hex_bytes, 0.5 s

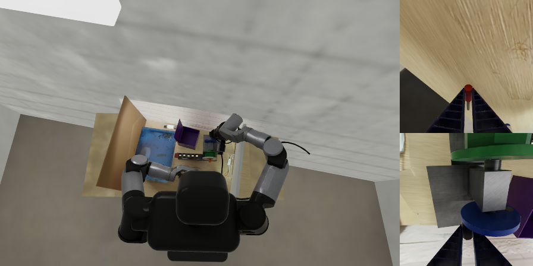R 108 1272 364, -17 99 0, -99 -17 4, 17. L -1 1344 64, 9 99 -6, 59 0 81, 12. Camera 1362, 1 95 30, 100 -1 0

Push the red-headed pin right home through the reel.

800800800800800800FFF7D67F767B8067FB7ECFFF
